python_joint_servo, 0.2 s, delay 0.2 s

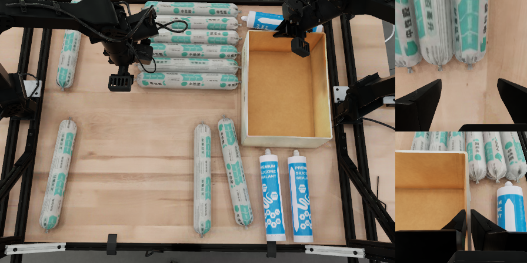R joints -60 78 44 -33 -32 -53, 201 -244 102, 2 63 -78, 100 -3 1, 3. L joints 21 101 68 -56 2 22, 99 162 69, -2 -4 -100, -100 4 2, 63. Camera -295 -23 915, 25 -1 -97, 1 -100 1
right.servo_j([-1.050, 1.363, 0.761, -0.576, -0.566, -0.927])
right.gripper.move(0.003)
left.servo_j([0.365, 1.764, 1.190, -0.969, 0.033, 0.392])
left.gripper.move(0.063)

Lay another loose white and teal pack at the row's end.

right.gripper.move(0.000)
left.servo_j([0.224, 1.933, 1.449, -1.016, 0.116, 0.616])
